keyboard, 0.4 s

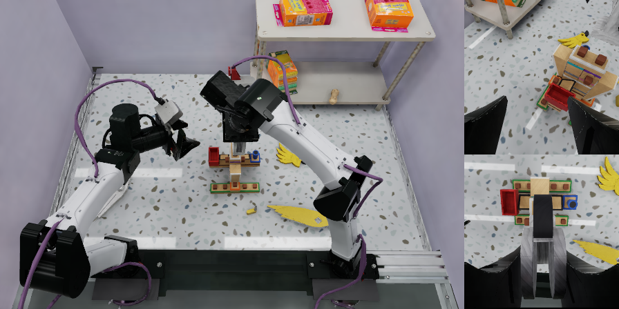R 21 700 447, -4 87 50, 100 2 5, 31. L -113 743 485, 82 27 51, 54 -1 -84, 72. Camera 961, 0 87 49, 100 -1 0

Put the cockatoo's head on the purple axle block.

R> a4 f7 w3 x31 L> d3 f8 s1
